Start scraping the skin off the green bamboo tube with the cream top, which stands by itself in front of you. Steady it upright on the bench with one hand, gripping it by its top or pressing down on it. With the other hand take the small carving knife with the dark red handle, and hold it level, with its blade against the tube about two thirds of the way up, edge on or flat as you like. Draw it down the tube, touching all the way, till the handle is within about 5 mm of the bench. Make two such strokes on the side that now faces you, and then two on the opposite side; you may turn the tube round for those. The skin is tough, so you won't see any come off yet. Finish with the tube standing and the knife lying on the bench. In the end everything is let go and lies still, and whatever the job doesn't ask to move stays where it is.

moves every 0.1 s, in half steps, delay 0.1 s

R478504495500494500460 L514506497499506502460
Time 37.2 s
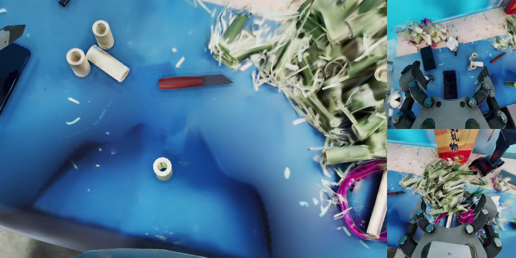C579 R577706303508558581600499491121e559701179 L429700331537558573588502453121e419697215

R456506490500488502460 L529512493497514505460
R438510484502482501460 L543518490495520505460
R430510482502480501460 L547520489495520505460e461492501
R425514479500478502466 L549520490495522505471e453490503
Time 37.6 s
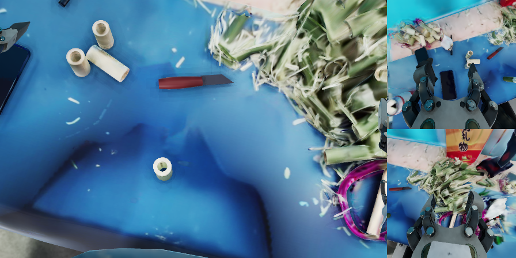C579 R568707301500557582600500500070e559701176 L436702329543560568583503445069e418697216

R454508489500486500480 L531518490497514505487
R455508486500488500493 L531516490497514505500
R440508484502482501500 L540520488496520507500e468490512
R427512481502478501500 L549520488494522508500e461486518
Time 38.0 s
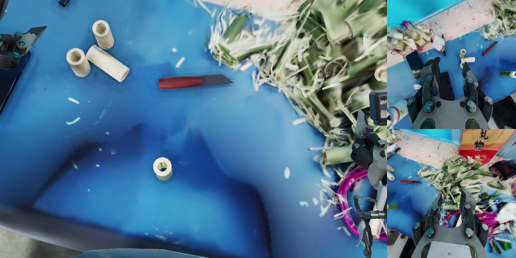C579 R557708298490556582599500512043e558700171 L443706327548563560576504435048e412695216

R455510486500486500500 L529514493497514505500
R454508487500486502500 L532514494497514505500
R438508484502482501500 L541518490495520505500
R427512481500480502500 L551518488495524505500e467484527
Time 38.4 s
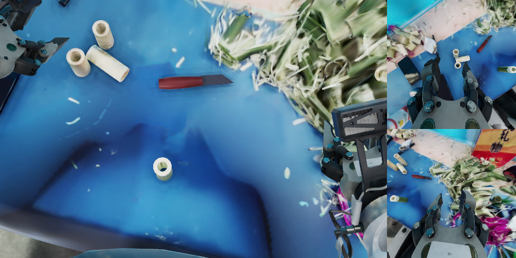C579 R545710295480555581597501524043e558699168 L451710325553567552567505426048e407694219

R455508486500488500500 L530512495497514505500e462484520
R456506488502486500500 L529516493498514507500
R438508484502480501500 L541520490497520505500
R427514479500478502500 L549524488495522505500
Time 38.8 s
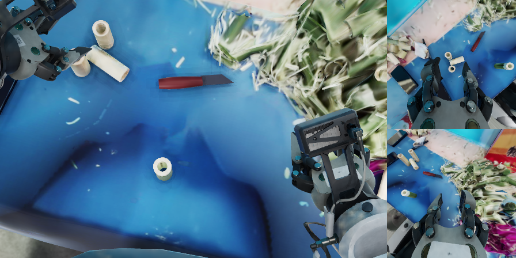C579 R534711292470554579594501535043e558699165 L459713323556570543556505418048e403691224

R455512486500488500500 L528514495497512505500e476484527
R455514486500486502500 L527518493497514505500e470480528
R440518484500480502500 L531530490496520509500
R429524480500476502500 L543534490496524507500
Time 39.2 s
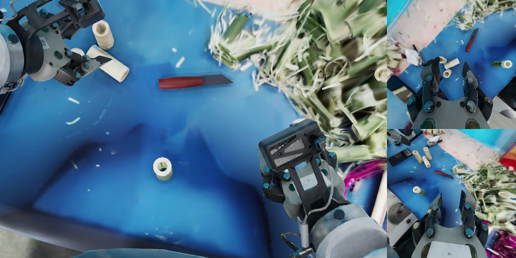C579 R523713289460552575589501546043e558698164 L466717321558574534546505411048e400689229

R458514488500484500500 L526520496497514503500
R460516489500486500500 L526520496497512503500e489484530
R443518485502480501500 L535528491495520505500e489480538
R429524480502474501500 L538536489496524509500
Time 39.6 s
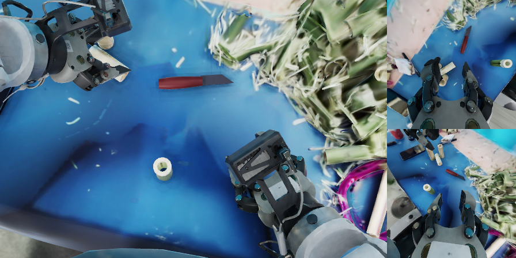C579 R512717286450551570582502558043e559698165 L472723319560576524534504406048e400687235

R458516490502484500500 L524520496497514505500
R463514491500486500500 L524518496497512503500
R454516489500484502500 L528524495497514505500e496482534
R452516489502484501500 L531524492497514505500e494478536
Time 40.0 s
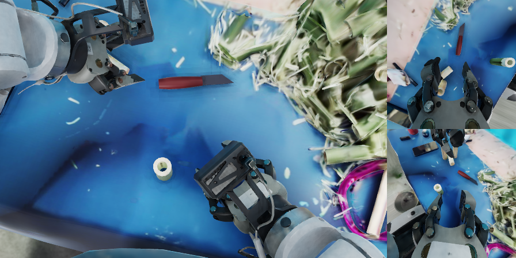C579 R501720283441550563573501568043e560699167 L478728318559579515522502403048e402686240

R463514491502486500500 L517520496497514505500
R469510493500488500500 L516516496499510502500
R483504498500494500500 L512508499
R485502497500496502500 L512506497499506502500e487480522
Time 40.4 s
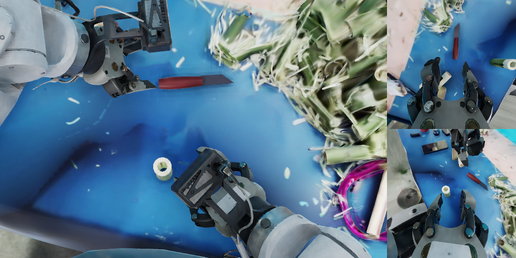C579 R494723281435550558567501574043e560699169 L482732317558581510515501401048e402683246

R483504496500494502500 L510506500499506502500e484474529
R483506496500494500500 L504508501501506504500
R485504497502494500500 L506508499
R485504497 L506506499498504500500
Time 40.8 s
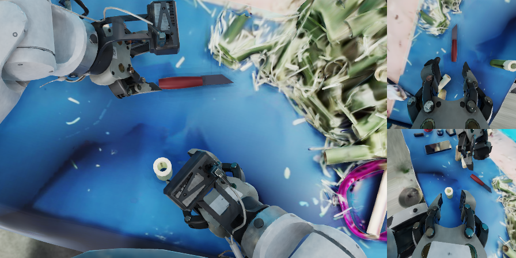C579 R491723280433549555564501577043e560700170 L484733316557582507511501401048e401680249

R485506497500496500500 L508506498498506500500e493482520
R485504497500494500500 L508506500e489478523
R492500500 L500504500
hold
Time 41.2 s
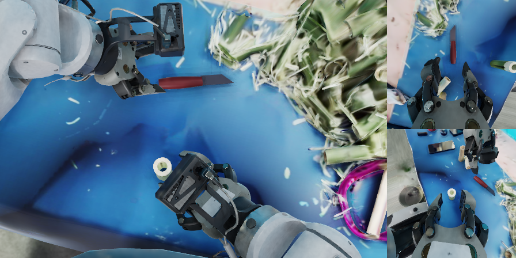C579 R489724280431549553562500579043e560700171 L485735316557582505508500400048e400678252

hold
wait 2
R489514507 L516516500500500502500
R481526513 L529530499499500504500
R484520512 L526526496
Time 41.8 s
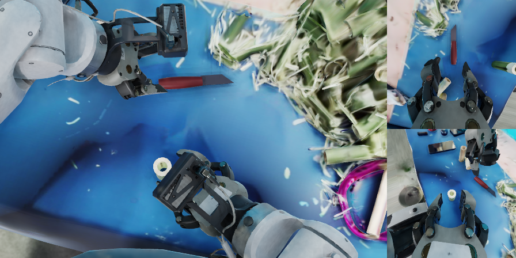C579 R487726281431549553561500579043e559700172 L487737316556583505509500400048e401678253

R490516509 L516522500500502502500e510494514
R492518508 L513526501e506490515
R491520506 L508526500499500504500
R493514506 L506522501
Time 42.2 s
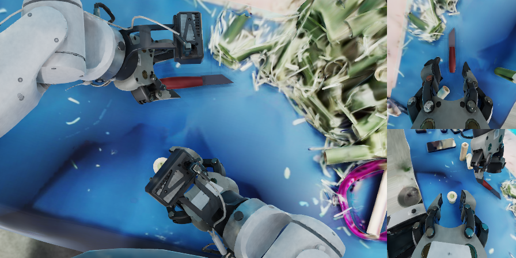C579 R485730282431549553561500579043e558701174 L491742316555583504508500400048e404678255

R497510505 L508514500
R499508504 L504512499
R499510502 L504514499e498490511
R499510502 L504516499e499488513
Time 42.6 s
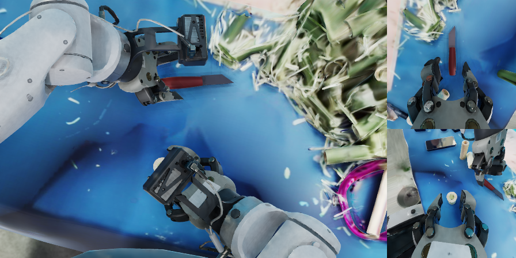C579 R484732283431549553561501579043e558701175 L492745316555583504508500400048e406678255

R499512502 L498516500
R499508502 L499512502
R498504500 L500506500
hold
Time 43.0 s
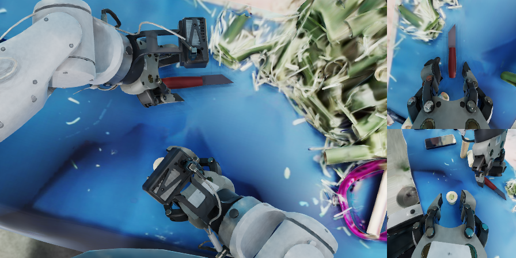C579 R484734283431549553561501579043e558701175 L492747316555584504508499400048e406677257

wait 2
R501500504 L502502500
R503500503 L503504497
R502498501500502500460 L501504498500500502460
R500498502500502500460 L500502500500500502460
R500498500500500500471 L500502500500502500465
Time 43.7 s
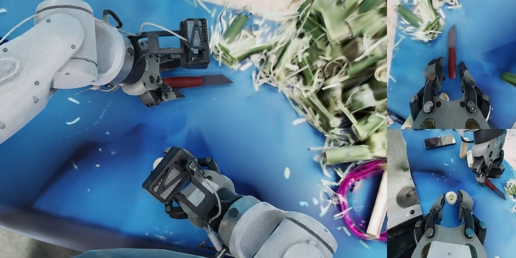C579 R484734284431549553562501579028e557701176 L492748316554584504508500400027e406677257

R502500500500500500474 L500500500500500500481
R502500500500500500474 L500500500500500500481
R502500500500500500474 L500500500500500500481
R503504497
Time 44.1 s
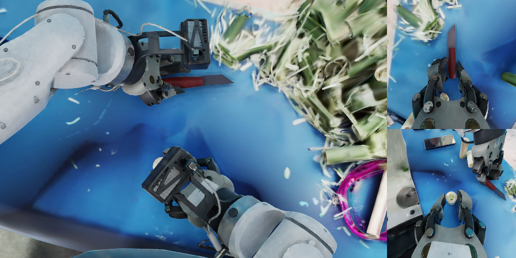C579 R484734284431549553562501579026e557701175 L492748316554584504508500400020e406677257

R505510495
R504514493
R504514493 Le494488510
R505514495 Le494488510
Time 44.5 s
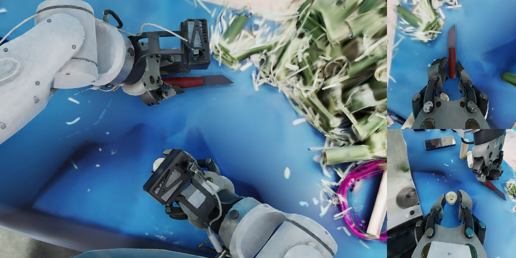C579 R484734283431548554562500579026e558701175 L492748316554584504508500400020e406677257

R505512495
R505512495
R505512495
R505512495
R505512495
R505512495
R505512495
R505512495 L490490494500502500490
R505512495 L481478488
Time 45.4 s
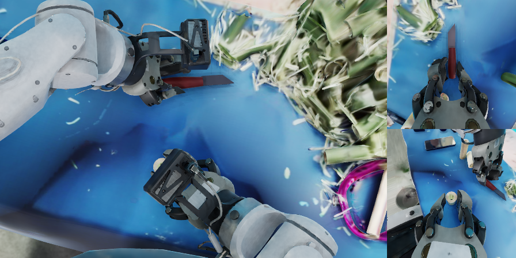C579 R484734283431548554562500579026e558701175 L492747315554584504508500400020e404675258

R505512495 L463474476500506500490
R505512495 L449474467500510500490
R505512495 L447480470500510500490
R505512495 L447486470500508500490
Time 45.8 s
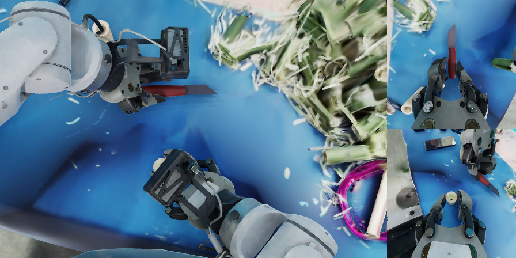C579 R484734283431548554562500579026e558701175 L484743310554584501503500400020e396672255

R505512495 L444490464500508500490e442466483
R505512495 L439494459500510500490e442460481
R505512495 L458498473500508502490
R505512495 L460498473500508502490
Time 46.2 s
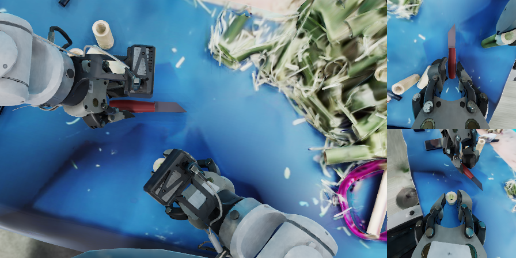C579 R484734283431548554562500579026e558701175 L473740304554584498497500400020e385666251

R505512495 L450494463500510500490
R505512495 L435496462500510500490
R505512495 L459496477
R505512495 L464496470500504502490e469462489
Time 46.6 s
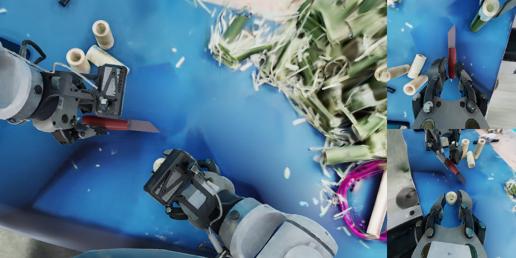C579 R484734283431548554562500579026e558701175 L463740297554584495490500400020e378661247

R505512495 L460494454500508500490e463452482
R505512495 L448498449500510502490
R505512495 L471500439500506500490
R505512495 L490502426498504500490
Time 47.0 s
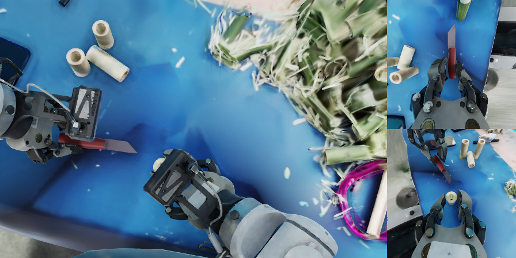C579 R484734283431548554562500579026e558701175 L455739289554584493486501401020e371653243

R505512495 L498502435
R505512495 L520500448
R505512495 L539500458
R505512495 L539500464
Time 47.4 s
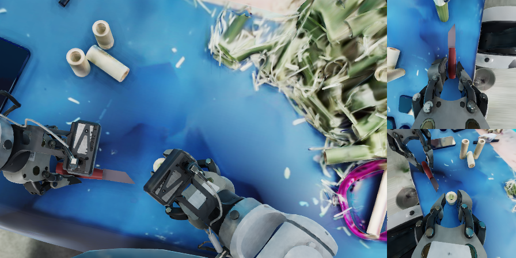C579 R484734283431548554562500579026e558701175 L456739278553584492485500401020e368650239

R505512495 L536500481
R505512495 L536500495
R505512495 L536498497
R505512495 L529498499
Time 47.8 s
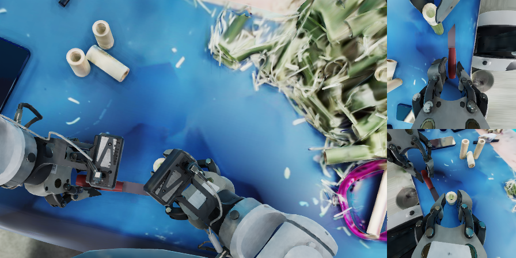C579 R484734283431548554562500579026e558701175 L463739275553584491485499401020e370653240

R505512495 L524498498
R505512495 L518498500
R505512495 L516498500
R505512495 L516498500
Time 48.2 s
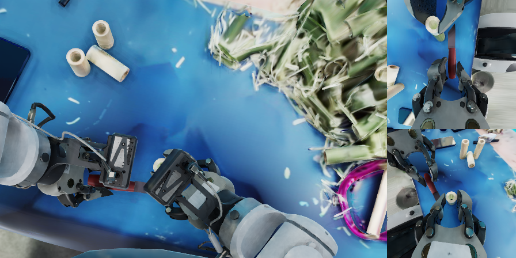C579 R484734283431548554562500579026e558701175 L467739275554584491485500401020e372656241

R505512495 L516498500
R505512495 L516500500
R505512495 L513500501e507500511
R505512495 L506500501e502496510
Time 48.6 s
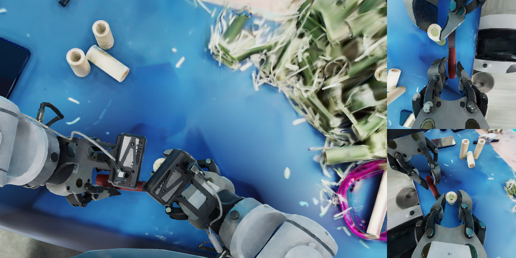C579 R484734283431548554562500579026e558701175 L470739275554584491485500401020e373657242

R505512495
R505512495
R505512495
R505512495
R505512495
R505512495
R505512495
R505512495 L500500508
R505512495 L502500516
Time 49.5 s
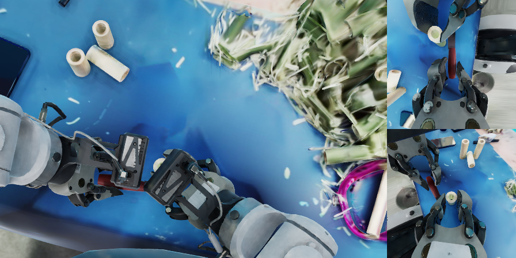C579 R484734283431548554562500579026e558701175 L470739275554584491485499401020e374657244

R505512495 L505498519
R505512495 L505498521
R505512495 L504498516
R505512495 L502498516
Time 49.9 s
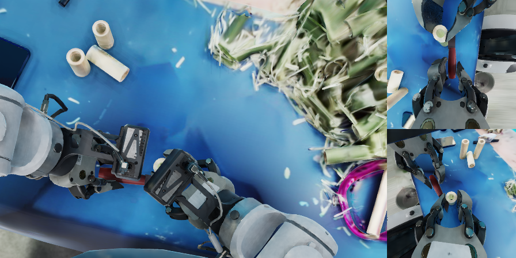C579 R484734284431547554562500579026e558701175 L471739277554584490484498401020e375658245

R502512493 L501504514
R502512493 L501512514
R502512493 L501520512
R502512493 L498524509
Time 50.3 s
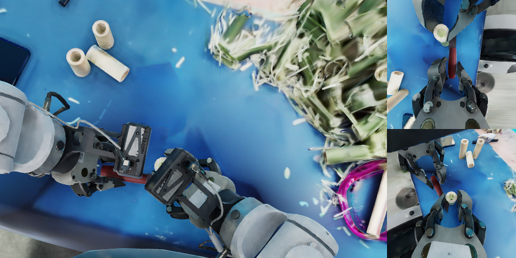C579 R484734284431548554562500578026e558701175 L471741278554584490484499401020e376659245

R502512493 L498516507
R502512493 L498514507
R501512494 L499516506
R500512492 L499516506
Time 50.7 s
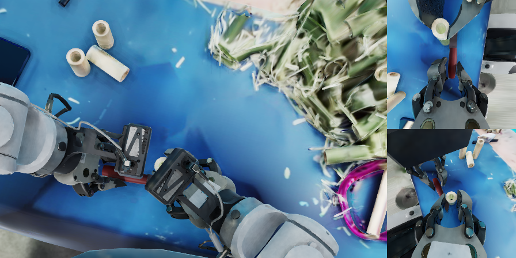C579 R485734284431548554562500578026e558701175 L471744279554584490484499401020e377660245

R502512491 L499512506
R500512492 L499512506e504498509
R500512492 L498514509e504498509
R500512492 L498510509
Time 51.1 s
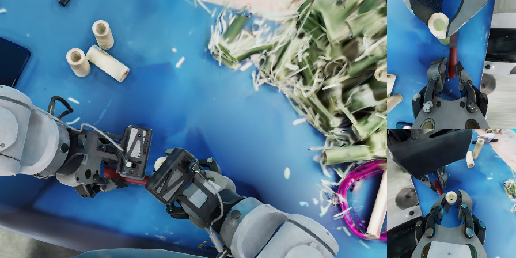C579 R485734284431548555562500578026e558701175 L471747279554583490484499401020e377661246

R500512492 L498506509
R500512492 L500502508
R500512492 L500500508
R500512492 L500500508
R500512492 L500500508
R500512492 L500500508
R500512492 L500500508
R500512492 L500500508
R500512492 L500500508
R500512492 L500500508
R500512492 L497498495
R500512492 L496496483
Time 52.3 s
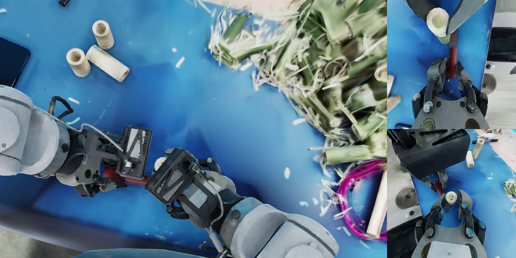C579 R485734284431548555562500578026e558701175 L471747279554584490484499401020e377661246

R500512492 L495480481502502501490
R500512492 L498464484
R500512492 L501456498500502502490
R500512492 L501456506
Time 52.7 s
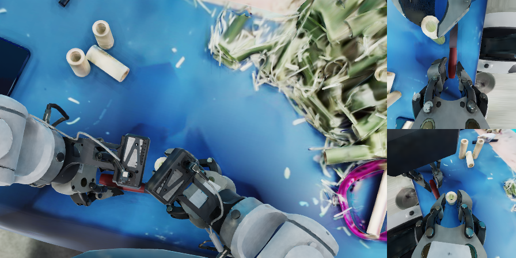C579 R485734284431548555562500578026e558701175 L470743276553584491484499401020e375658245

R500512492 L504474516
R500512492 L504492524
R500512492 L505500519
R500512492 L505500511
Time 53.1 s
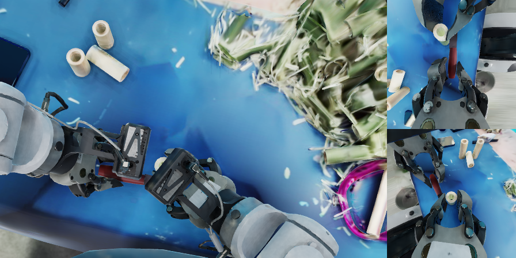C579 R485734284431548555562500578026e558701175 L471739279553585491483499401020e375657246

R500512492 L503506505
R500512492 L501512506
R500512492 L499520506
R500512492 L499524506
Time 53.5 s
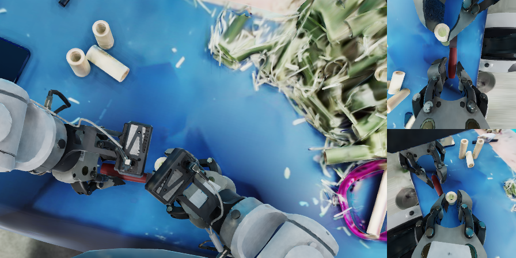C579 R485734284431548555562500578026e558701175 L471740279553584490483499401020e376658247

R500512492 L499526506
R500512492 L499528506
R500512492 L499524506
R500512492 L499520506
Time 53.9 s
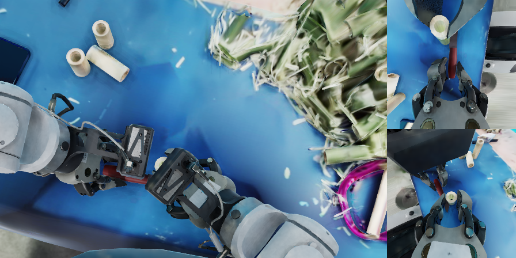C579 R485734284431547555562500578026e558701175 L471745279553584490483499401020e377660247

R500512492 L499510506
R500512492 L499504506
R500512492 L496500493
R500512492 L495498479
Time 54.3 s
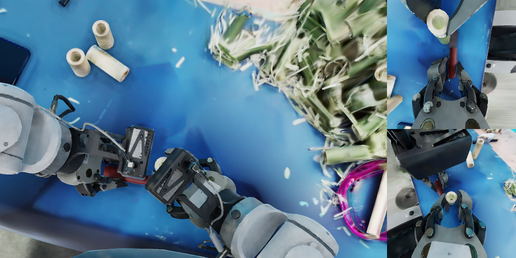C579 R485734284431548555562500578026e558701175 L471747279553584490483499401020e378661246

R500512492 L475490475
R500512492 L460484479
R500512492 L445482501501500504490
R500512492 L440476517
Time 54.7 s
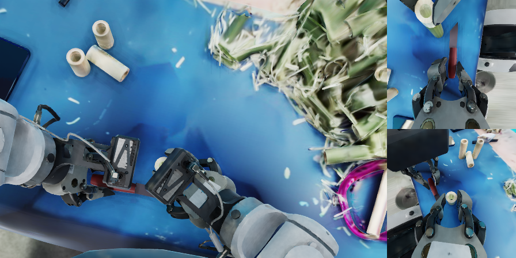C579 R485734284431548555562500578026e558701175 L465745276552585491484499401020e373656244

R500512492 L454476538
R500512492 L468478553
R500512492 L491482566
R500512492 L506484568
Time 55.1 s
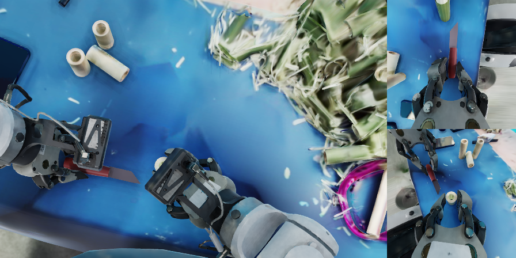C579 R485734284431548555562500578026e558701175 L457741283551585490483499401020e371652243

R500512492 L513490544
R500512492 L525494527
R500512492 L535498518
R500512492 L537496518e522506530
